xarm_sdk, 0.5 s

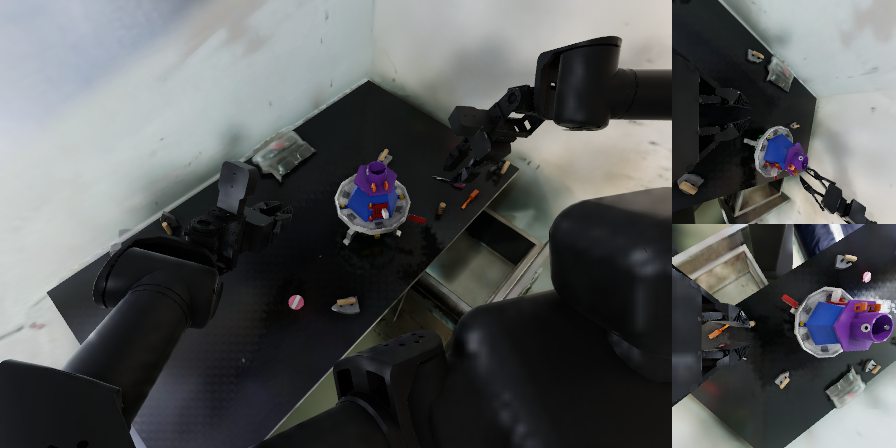R 466 -63 129, 15 30 -94, 99 -2 15, 28. L 415 336 165, 62 -53 -58, -64 -76 1, 17. Camera -29 326 767, 54 -12 -83, -21 -98 1
right.set_servo_cartesian([465.8, -63.1, 128.5, 170.9, -17.5, 91.8])
right.set_gripper_position(254)
left.set_servo_cartesian([415.3, 335.7, 164.9, 179.3, -54.5, -39.6])
left.set_gripper_position(150)

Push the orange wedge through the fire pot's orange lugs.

right.set_servo_cartesian([476.4, -112.0, 100.3, 174.5, -14.4, 106.3])
right.set_gripper_position(246)
left.set_servo_cartesian([415.2, 335.5, 164.9, 179.3, -54.5, -39.6])
left.set_gripper_position(164)
